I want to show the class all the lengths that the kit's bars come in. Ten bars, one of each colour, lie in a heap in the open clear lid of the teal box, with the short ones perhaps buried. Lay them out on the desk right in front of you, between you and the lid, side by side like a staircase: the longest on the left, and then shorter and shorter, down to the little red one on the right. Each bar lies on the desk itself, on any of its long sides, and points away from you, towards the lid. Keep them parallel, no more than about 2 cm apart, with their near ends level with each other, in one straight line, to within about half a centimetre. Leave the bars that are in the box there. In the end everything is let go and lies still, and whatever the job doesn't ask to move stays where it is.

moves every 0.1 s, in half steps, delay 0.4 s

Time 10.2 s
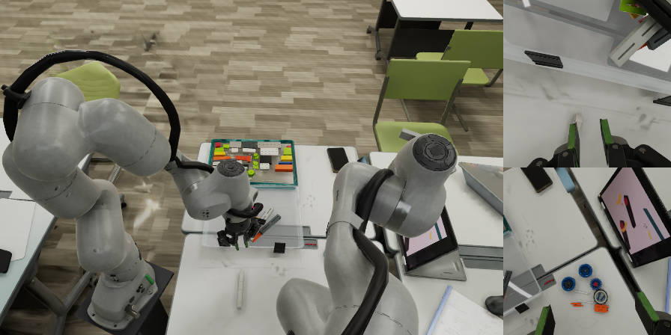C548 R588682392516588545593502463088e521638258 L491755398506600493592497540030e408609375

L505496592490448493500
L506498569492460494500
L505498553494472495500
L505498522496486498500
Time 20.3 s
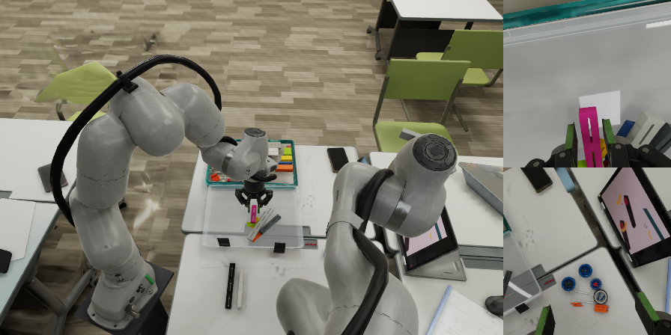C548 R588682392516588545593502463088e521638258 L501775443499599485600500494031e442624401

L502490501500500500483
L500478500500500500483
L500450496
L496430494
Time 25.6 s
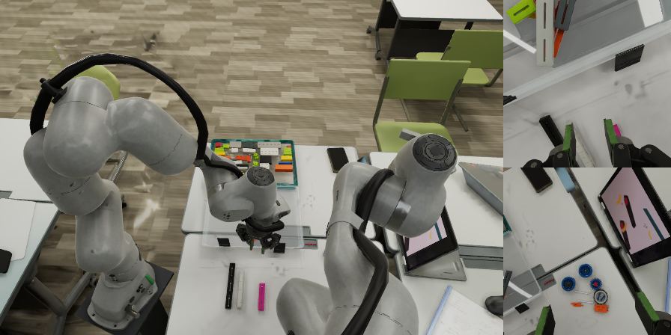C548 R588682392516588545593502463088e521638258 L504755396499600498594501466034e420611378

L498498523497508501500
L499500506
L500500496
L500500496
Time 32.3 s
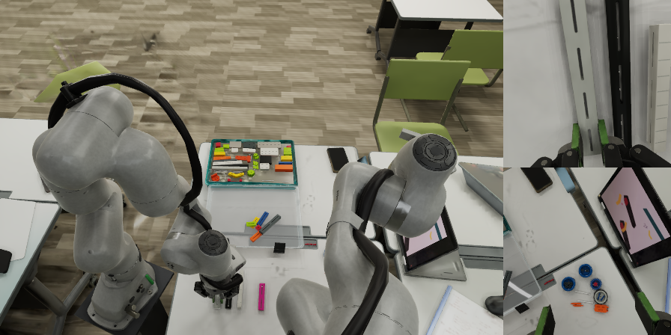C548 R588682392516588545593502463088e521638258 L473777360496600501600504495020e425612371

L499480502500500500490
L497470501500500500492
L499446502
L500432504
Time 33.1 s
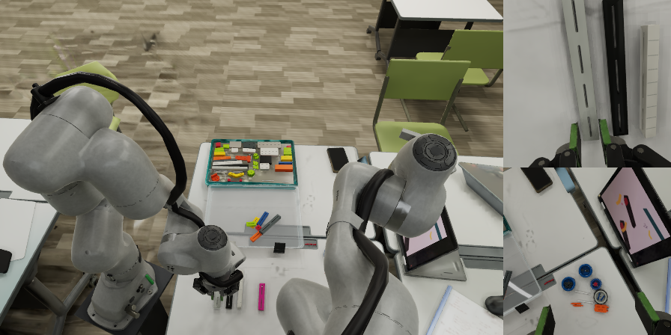C548 R588682392516588545593502463088e521638258 L473769360496600501600504495024e413610368

L573494612497532501506
L572496613497530501500
L571498615497530501500
L571500615496530500500
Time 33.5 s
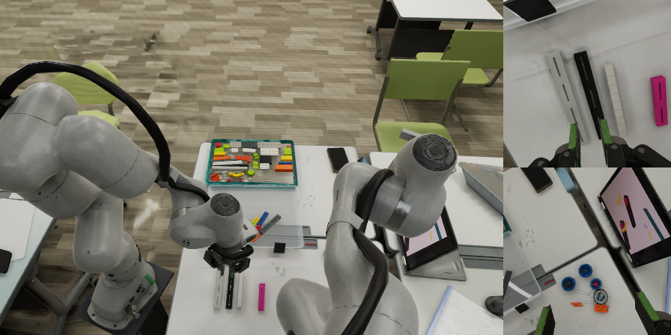C548 R588682392516588545593502463088e521638258 L483757376496600499598503478028e403610369

L571502615496530500500
L574500614496530500500
L567498605497528501500
L560500595497524501500
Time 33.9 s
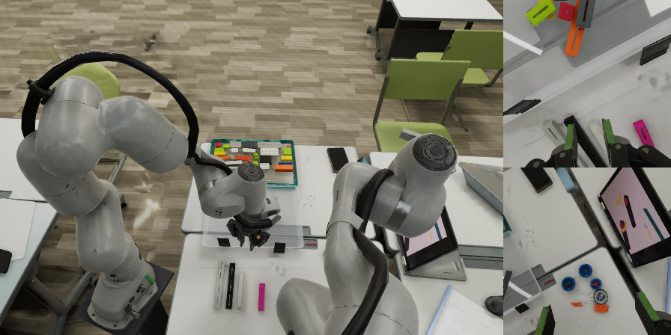C548 R588682392516588545593502463088e521638258 L498757399496600497590502457031e418611378

L543500570497518501500
L533500554497514501500
L515498524499508502500
L504498511
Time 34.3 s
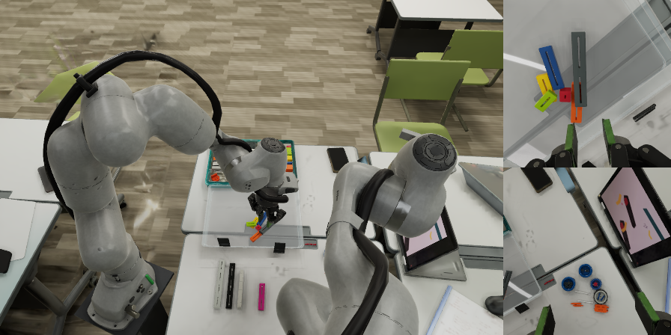C548 R588682392516588545593502463088e521638258 L512757421496600495579500439031e431615387

L497498503
L497498503
L497498503
L497498503
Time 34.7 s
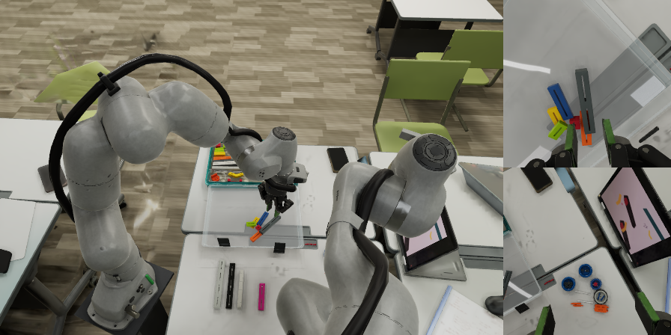C548 R588682392516588545593502463088e521638258 L518757429495600494574500432031e437619392

L498498504
hold
hold
hold
hold
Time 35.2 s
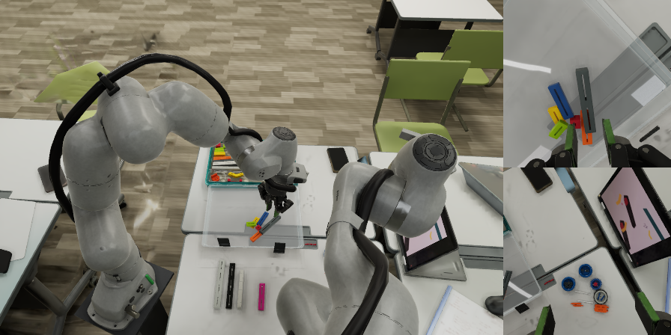C548 R588682392516588545593502463088e521638258 L518757430494600494573500432031e437619391

L498524499
L498546499
L498564499
L501564498
L501548498
L501542498
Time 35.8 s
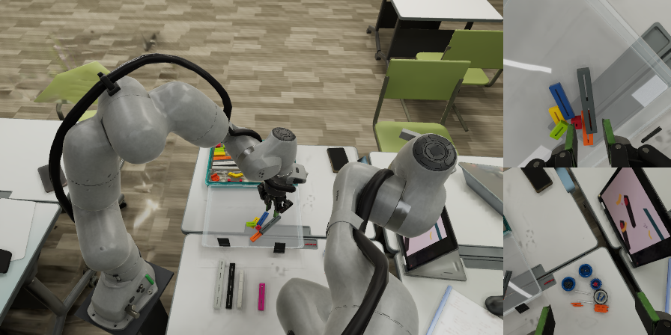C548 R588682392516588545593502463088e521638258 L517759430494600495574501432031e438619392

L501530498
L503522499
L503510499
L503504499
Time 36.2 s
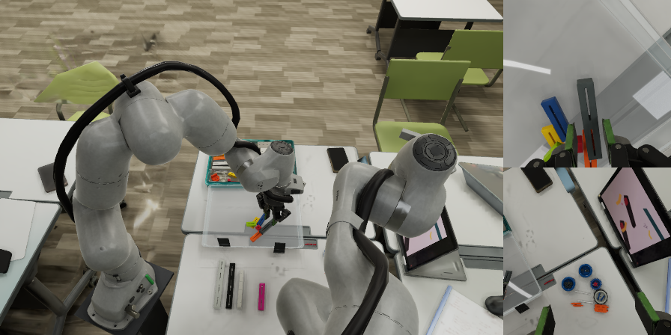C548 R588682392516588545593502463088e521638258 L516771429494600495574501432031e444623395

L503502499499498497469
L503502499499498497469
L501502498498500499472
L501500498500502500483
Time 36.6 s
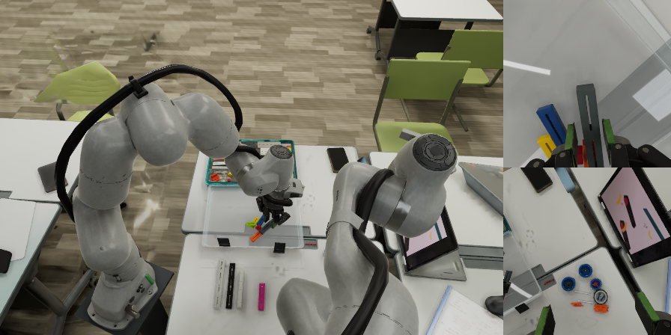C548 R588682392516588545593502463088e521638258 L516774429494600495574501432031e447625396

L501490498500500500483
L502478501500500500483
L498452499
L496434494
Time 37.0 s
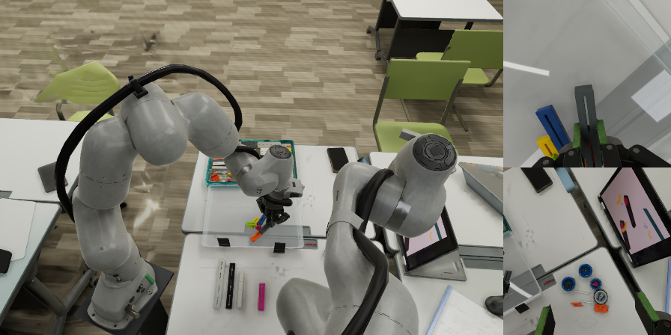C548 R588682392516588545593502463088e521638258 L517774429495600495574500432017e446625396

L492432483
L490444474
L493472481
L496492494
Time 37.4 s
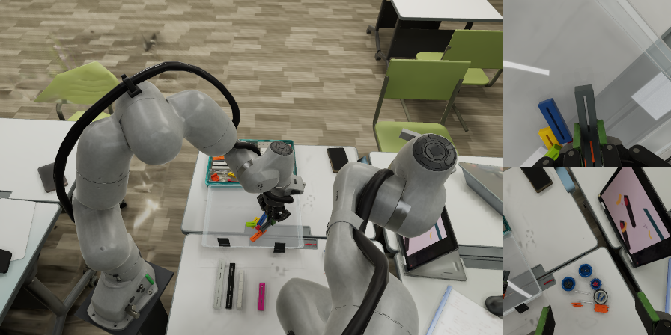C548 R588682392516588545593502463088e521638258 L517768429495600495574500432017e443623395

L498504504
hold
hold
hold
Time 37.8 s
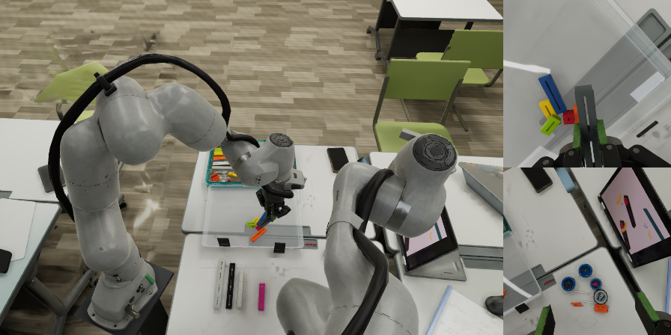C548 R588682392516588545593502463088e521638258 L516759425495600494574500432017e436618390

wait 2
L492500474500490500490
L485500450503482499490
L473498409503472497490
L467496389503464497490
L461498377503460497490
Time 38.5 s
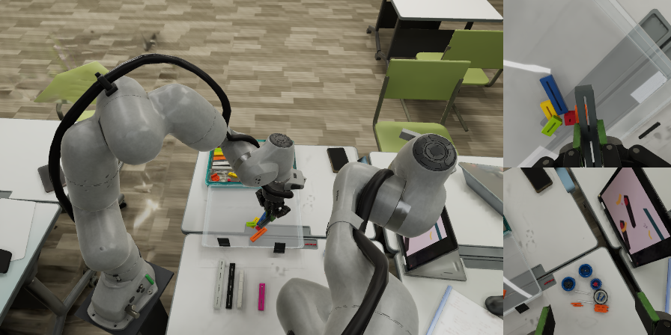C548 R588682392516588545593502463088e521638258 L516759425495600494575500433017e436618390

L464498376505460498490
L464502376505460498490
L463506378505460498490
L465514388503462497490
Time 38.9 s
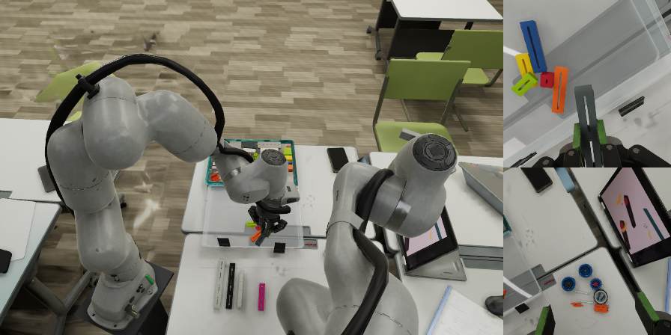C548 R588682392516588545593502463088e521638258 L510759407497600496588501452017e430615384

L466522395503464497490
L477538424503476499490
L484554447503488499490
L497562481
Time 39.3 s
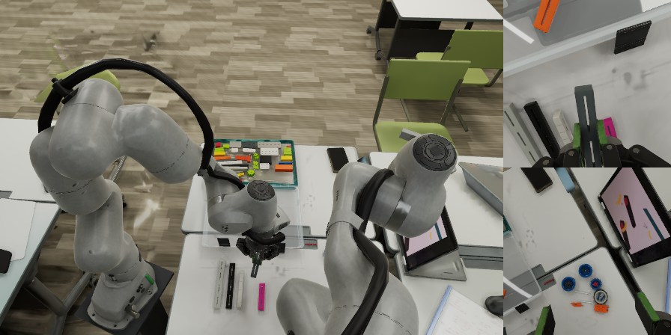C548 R588682392516588545593502463088e521638258 L503760381499600498598501480017e423612376

L502558496
L503538503
L502526501
L501512498
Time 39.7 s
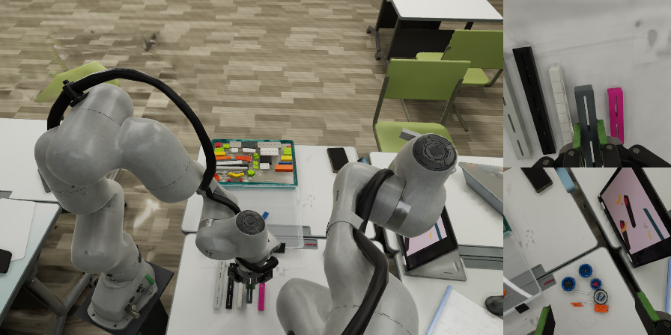C548 R588682392516588545593502463088e521638258 L498769367499600500600501495017e427613374

hold
hold
hold
hold
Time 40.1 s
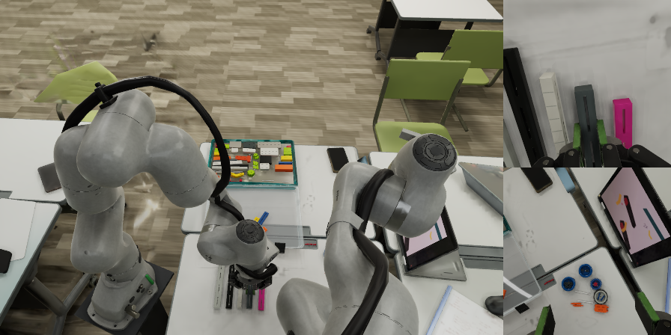C548 R588682392516588545593502463088e521638258 L498776367500600500600500495017e436616376

L500500500500500500514
hold
L500496500
L500494500500500500496
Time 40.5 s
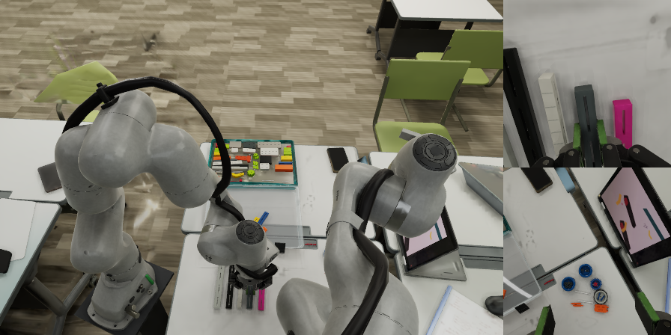C548 R588682392516588545593502463088e521638258 L499776367500600500600500495017e437617376

L500480500500500500490
L498470499500500500492
L497450503
L495438506
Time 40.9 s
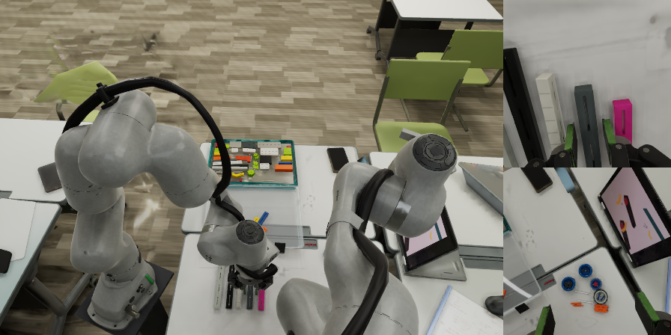C548 R588682392516588545593502463088e521638258 L499776367500600500600500495030e436616376

L500434544499518502500
L503436576502538501500
L506462613500546500510
L508484620500548500510
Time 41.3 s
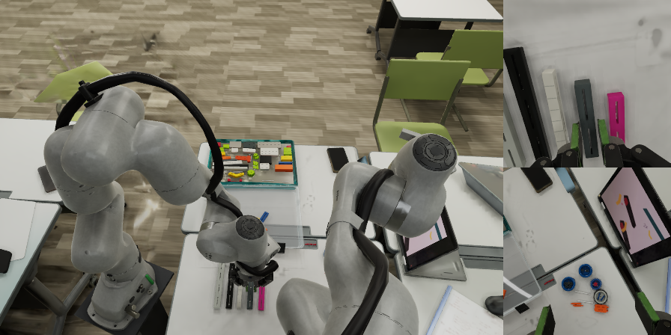C548 R588682392516588545593502463088e521638258 L499769367500600500600500495021e429614375

L509500620500550500508
L513502622502550501500
L513500609502546501500
L509500596500540500500
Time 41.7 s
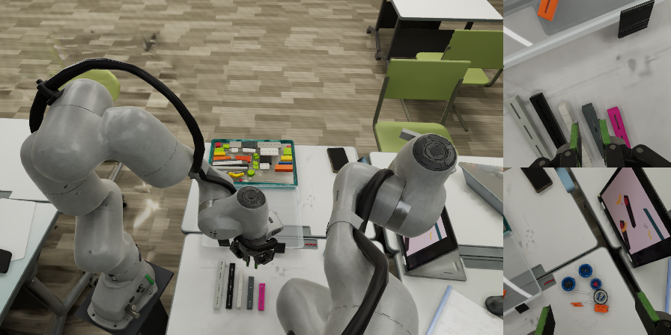C548 R588682392516588545593502463088e521638258 L500759384501600501595500468027e419611375

L508500569500530500500
L505500553500522500500
L504500521500512500500
L499500506
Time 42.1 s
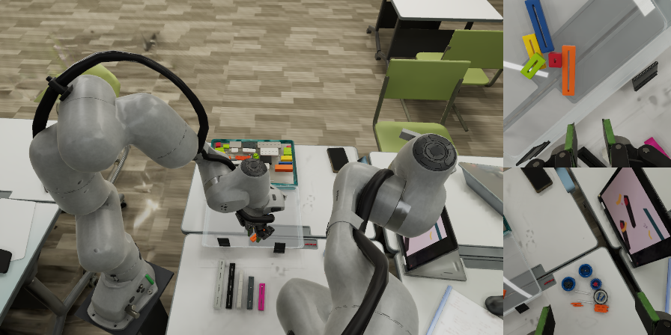C548 R588682392516588545593502463088e521638258 L502759408501600502578500437031e422612381

L500500496
hold
hold
hold
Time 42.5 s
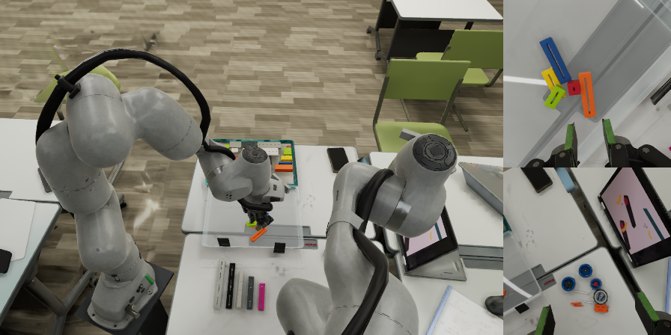C548 R588682392516588545593502463088e521638258 L503759417502600502569500427031e425613384

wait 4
L498522499
L498544499
L502564501
L505564502
L505550504
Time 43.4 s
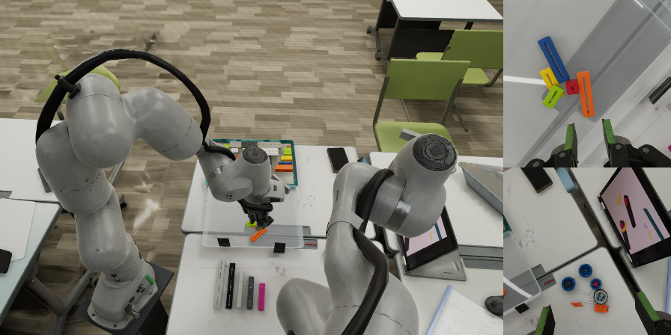C548 R588682392516588545593502463088e521638258 L503759417502600502569500427031e426613384

L503542503
L501530503
L502524501
L504512502
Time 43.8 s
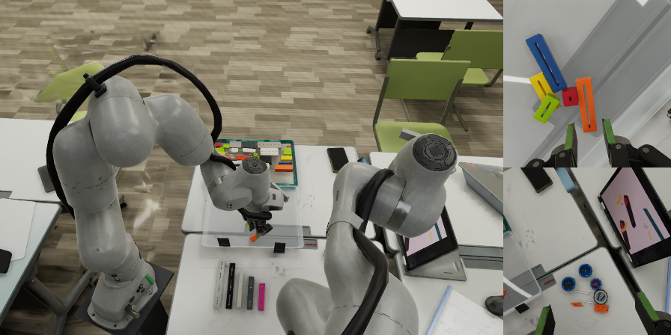C548 R588682392516588545593502463088e521638258 L503770417501600502569500427031e434617388

L503504503
L501502503500500500469
L499502502500500500469
L500502500500500500472
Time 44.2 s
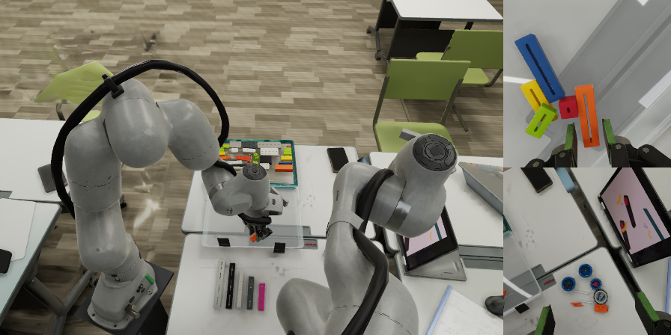C548 R588682392516588545593502463088e521638258 L503776417502600502569500427031e439619390

L500500500500500500483
L500494500500500500483
L500486500500500500483
L500468500
